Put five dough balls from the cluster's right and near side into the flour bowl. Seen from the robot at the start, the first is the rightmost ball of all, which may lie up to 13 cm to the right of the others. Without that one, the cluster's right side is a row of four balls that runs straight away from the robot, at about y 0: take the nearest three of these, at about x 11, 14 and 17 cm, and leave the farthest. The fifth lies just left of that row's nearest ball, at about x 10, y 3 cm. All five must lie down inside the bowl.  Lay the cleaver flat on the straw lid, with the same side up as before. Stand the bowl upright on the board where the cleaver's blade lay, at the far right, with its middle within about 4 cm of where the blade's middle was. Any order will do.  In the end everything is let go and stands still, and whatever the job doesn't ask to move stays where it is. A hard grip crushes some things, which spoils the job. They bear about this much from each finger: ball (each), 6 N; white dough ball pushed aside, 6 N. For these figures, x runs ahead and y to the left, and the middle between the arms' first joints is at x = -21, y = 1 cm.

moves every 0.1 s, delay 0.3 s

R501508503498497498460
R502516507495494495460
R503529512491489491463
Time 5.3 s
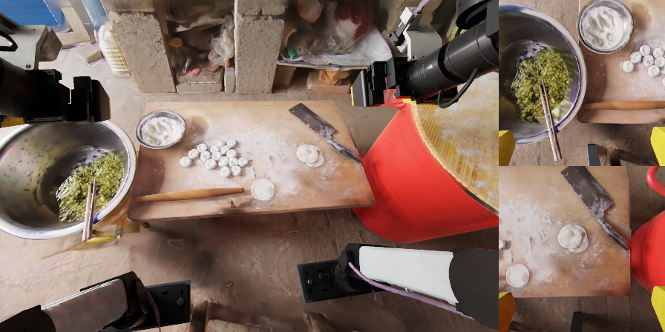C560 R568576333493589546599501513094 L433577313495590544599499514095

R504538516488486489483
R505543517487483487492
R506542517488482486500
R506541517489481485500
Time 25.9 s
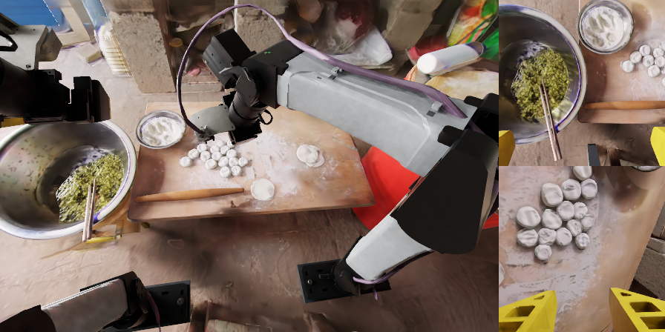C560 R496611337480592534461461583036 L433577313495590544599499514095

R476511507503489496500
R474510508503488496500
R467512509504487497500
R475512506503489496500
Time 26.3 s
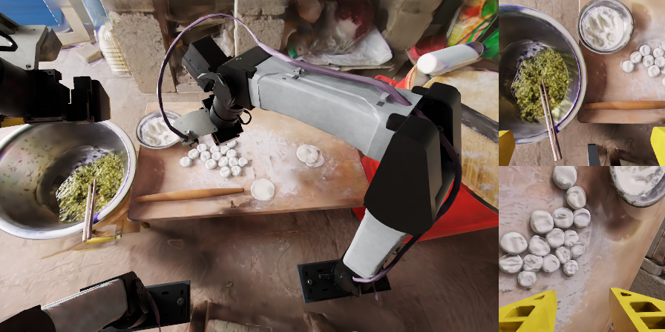C560 R485616340476592532452461578036 L433577313495590544599499514095

R477514506503489496500
R475513508503489496500
R473513510503488496500
R476513507503489496500
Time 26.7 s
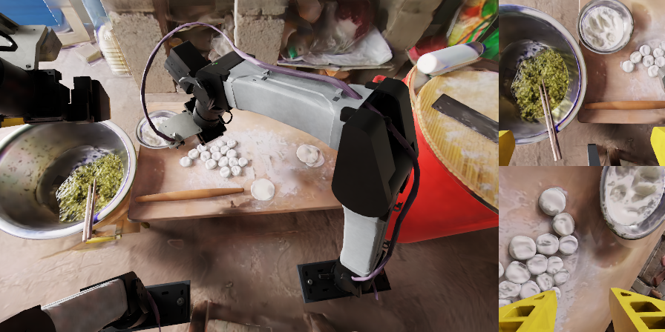C560 R475621342472592529444460572036 L433577313495590544599499514095

R483512504502490495500
R488509503502492495500
R490507503502493495500
R495507500501494495500
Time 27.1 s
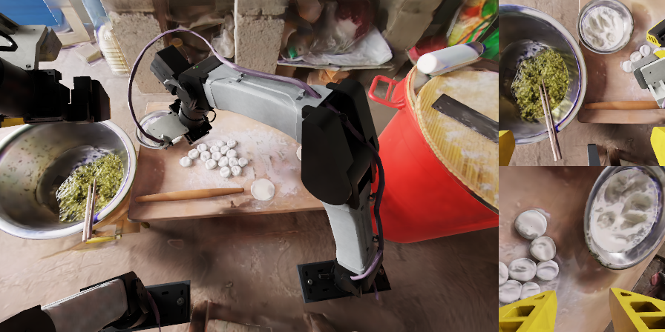C560 R465626346469591527437459566036 L433577313495590544599499514095

R498508499501495494500
R500508498501496494500
R500507498501496494500
R500507498501496494500
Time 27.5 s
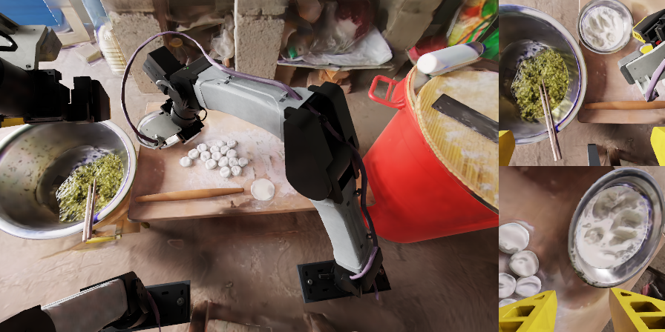C560 R459628348466590526433457561036 L433577313495590544599499514095

R500507498501497494500
R502506498501497494500
R505505497501498493500
R507504496500499493500
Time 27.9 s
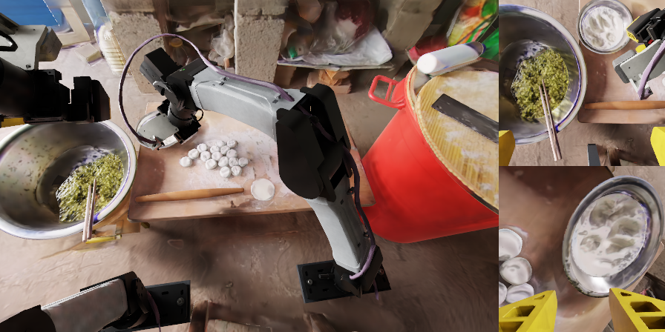C560 R456630348465590525432457559036 L433577313495590544599499514095

R508503496501499494500
R509504496501499494500
R509504496501499494500
R509504496500500494500
